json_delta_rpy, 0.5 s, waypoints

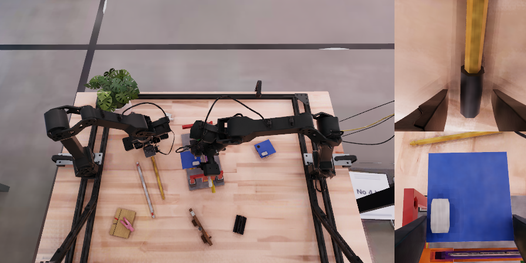R 14 18 147, -7 49 -87, 99 17 1, 64. L 140 238 13, 25 9 -96, -33 94 0, 34. Camera -303 8 1029, 43 1 -90, 1 -100 -1

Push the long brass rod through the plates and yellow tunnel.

{"right": {"position": {"x": 0.9, "y": 1.0, "z": -6.2}, "rotation": {"roll": 0.5, "pitch": 0.6, "yaw": -0.6}, "grip": 0.29}, "left": {"position": {"x": 0.0, "y": 0.0, "z": -0.4}, "rotation": {"roll": 0.0, "pitch": 0.0, "yaw": -0.1}, "grip": 0.00}}
